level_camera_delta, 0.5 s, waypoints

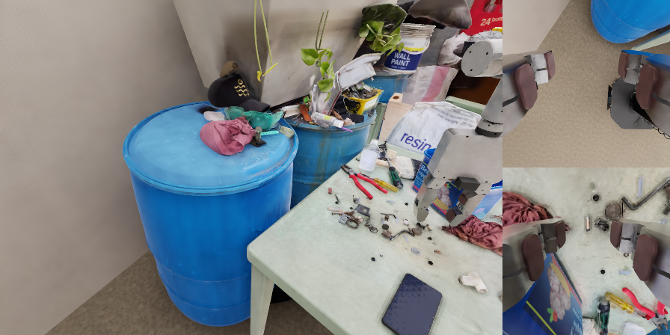R 554 532 510, 0 100 0, -97 0 24, 75. L -511 307 212, 2 96 30, 100 -2 0, 102. Base. Camera 578, 0 56 83, 100 0 0

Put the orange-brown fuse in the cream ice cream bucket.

R500499498499433499501 L501500500500500500500 B500500498
